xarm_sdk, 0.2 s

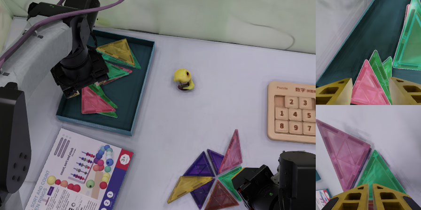R 207 -147 45, 44 38 -81, -54 -61 -58, 4. L 376 189 39, 0 0 -100, 55 -84 0, 40. Camera 56 -2 817, 35 4 -94, 11 -99 0
right.set_servo_cartesian([206.9, -147.1, 45.3, -144.7, -3.5, -44.3])
right.set_gripper_position(35)
left.set_servo_cartesian([375.9, 189.3, 38.8, -180.0, 0.3, 33.3])
left.set_gripper_position(357)

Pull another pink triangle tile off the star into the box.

right.set_servo_cartesian([205.9, -148.0, 29.5, -144.8, -3.4, -45.7])
right.set_gripper_position(37)
left.set_servo_cartesian([371.0, 184.1, 65.1, -180.8, 1.5, 31.7])
left.set_gripper_position(272)
